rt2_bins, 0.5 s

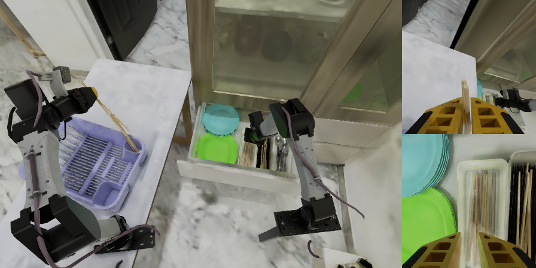R 447 -236 -228, 36 4 -93, -27 -95 -15, 16. L 396 345 298, 79 -47 -39, -27 -84 47, 5. Camera -87 43 860, 47 -2 -88, -9 -100 -2

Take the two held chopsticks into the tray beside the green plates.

0 117 134 193 197 114 135 178 151 156 187 125 130 129 255
